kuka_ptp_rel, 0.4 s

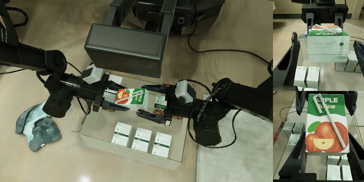R joints 24 95 -50 -38 54 -80, 281 -50 240, -2 98 -20, 100 2 0, 51. L joints -30 105 -52 -57 -59 69, 280 2 254, 3 -100 -1, -100 -3 1, 79. Camera 556 42 768, -50 -11 -86, -21 98 0

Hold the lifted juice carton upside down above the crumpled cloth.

R: PTP_REL {A1 -0.04, A2 -0.09, A3 0.12, A4 0.00, A5 0.09, A6 -0.01}
R: GRIP(35.5)
L: GRIP(80.3)
